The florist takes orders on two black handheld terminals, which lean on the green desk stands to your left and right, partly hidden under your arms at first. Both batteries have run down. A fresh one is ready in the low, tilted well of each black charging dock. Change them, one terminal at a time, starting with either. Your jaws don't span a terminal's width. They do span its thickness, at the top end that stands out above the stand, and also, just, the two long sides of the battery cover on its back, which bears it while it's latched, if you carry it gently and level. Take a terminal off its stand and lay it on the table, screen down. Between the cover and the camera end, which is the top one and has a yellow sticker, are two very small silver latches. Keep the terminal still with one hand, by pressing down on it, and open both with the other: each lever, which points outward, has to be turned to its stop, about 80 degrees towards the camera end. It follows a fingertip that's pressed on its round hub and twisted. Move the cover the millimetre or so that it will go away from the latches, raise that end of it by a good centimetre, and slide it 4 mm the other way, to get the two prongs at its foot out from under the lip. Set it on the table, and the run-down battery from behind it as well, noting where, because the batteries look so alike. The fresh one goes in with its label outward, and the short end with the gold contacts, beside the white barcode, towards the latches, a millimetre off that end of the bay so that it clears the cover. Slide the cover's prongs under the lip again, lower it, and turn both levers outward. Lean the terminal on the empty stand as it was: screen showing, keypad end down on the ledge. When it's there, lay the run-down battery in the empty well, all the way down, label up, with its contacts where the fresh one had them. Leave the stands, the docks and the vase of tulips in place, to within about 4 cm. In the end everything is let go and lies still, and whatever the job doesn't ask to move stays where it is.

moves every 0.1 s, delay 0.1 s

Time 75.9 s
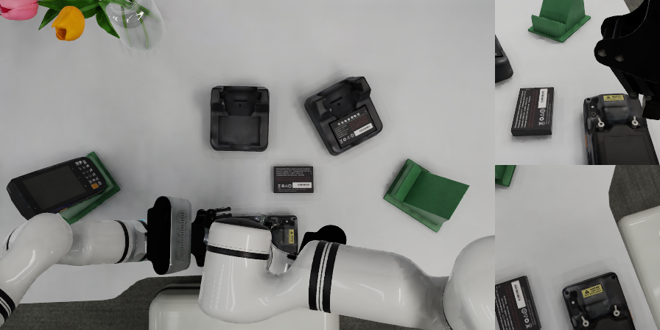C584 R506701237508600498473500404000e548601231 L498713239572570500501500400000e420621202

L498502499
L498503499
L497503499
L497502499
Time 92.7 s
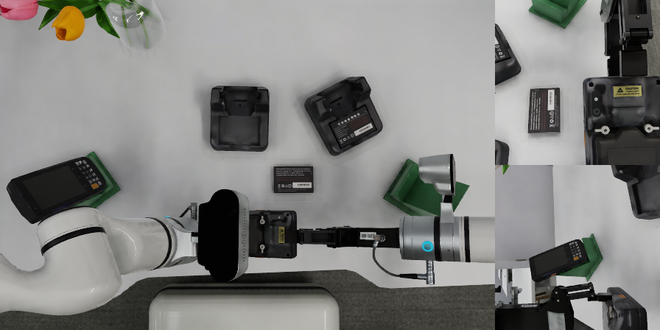C584 R518685242409542500542591501056e598616201 L498693241542591501500501400054e417597223

R488505500
R492503500
R494502500
R497501500500500500460
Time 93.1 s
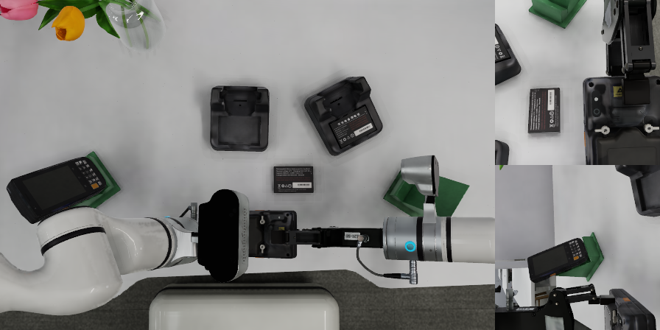C584 R514687242409542500542591500056e596618201 L498693241542591501500501400055e417597223

R499500500500500500460
R500500501500500500460
R500500501500500500469
R500499500500500500468
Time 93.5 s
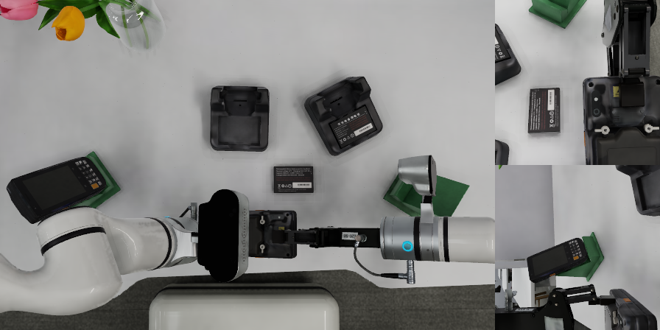C584 R513687241409542499542591500032e595618202 L498693241542591501500501400055e417597223

R500499500500500500468
hold
hold
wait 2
L500500500500500500514
